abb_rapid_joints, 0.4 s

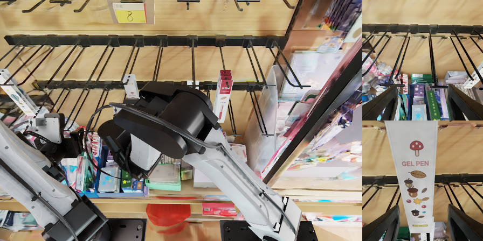R joints 60 141 61 64 60 14, 364 155 528, 99 -1 -13, -1 -100 0, 61. L joints 50 114 13 69 45 23, 285 349 516, 92 2 -38, 2 -100 2, 62. Camera -82 -1 1051, 61 2 -79, 2 -100 -1
T_ROB_R: MoveAbsJ [60.2,140.6,61.0,64.1,60.0,13.6], vmax, fine, tool0;
T_ROB_R: g_MoveTo 60.6;
T_ROB_L: MoveAbsJ [50.1,114.4,13.1,69.1,44.5,22.8], vmax, fine, tool0;
T_ROB_L: g_MoveTo 61.6;

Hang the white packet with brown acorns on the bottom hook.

T_ROB_R: MoveAbsJ [59.9,141.5,62.8,63.7,59.5,13.0], vmax, fine, tool0;
T_ROB_R: g_MoveTo 62.0;
T_ROB_L: MoveAbsJ [50.5,114.0,13.9,68.7,45.9,23.3], vmax, fine, tool0;
T_ROB_L: g_MoveTo 62.2;
